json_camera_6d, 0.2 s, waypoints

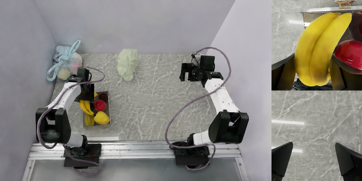R 315 -86 941, -13 -26 96, 99 -5 12, 87. L -307 59 949, -18 23 96, 98 0 19, 60. Camera 950, 2 -52 -85
{"right": {"position": [0.315, -0.086, 0.941], "rotation": [-0.021, -0.964, -0.267, 0.991, -0.055, 0.121], "gripper": 0.087}, "left": {"position": [-0.307, 0.059, 0.949], "rotation": [-0.040, -0.974, 0.224, 0.982, 0.003, 0.189], "gripper": 0.060}}

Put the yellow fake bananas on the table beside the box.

{"right": {"position": [0.315, -0.086, 0.941], "rotation": [-0.021, -0.963, -0.267, 0.991, -0.055, 0.121], "gripper": 0.087}, "left": {"position": [-0.308, 0.056, 0.949], "rotation": [-0.041, -0.974, 0.224, 0.982, 0.002, 0.188], "gripper": 0.019}}
